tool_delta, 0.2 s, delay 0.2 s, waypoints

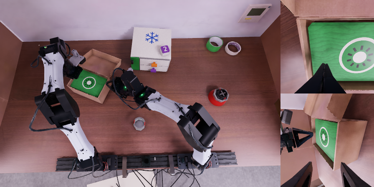R -150 744 328, -79 49 37, 46 87 -17, 45. L -342 776 396, 3 100 6, 92 -1 -38, 0. Camera 894, 0 93 36, 100 0 0

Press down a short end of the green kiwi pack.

R492487511504496502499 L500500501501499500500
